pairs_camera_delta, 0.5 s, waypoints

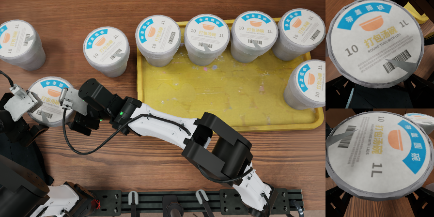R -260 2 824, -79 0 61, 22 -93 28, 93. L -364 24 792, 39 -9 92, 66 72 -21, 94. Camera 897, -1 -30 -95

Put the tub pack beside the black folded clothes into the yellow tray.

R: position x=+7 y=-3 z=-38 rotation rx=-0.2 ry=-3.5 rz=-0.4 grip=+1 | L: position x=+19 y=-16 z=-18 rotation rx=+3.5 ry=+2.7 rz=+0.6 grip=-1
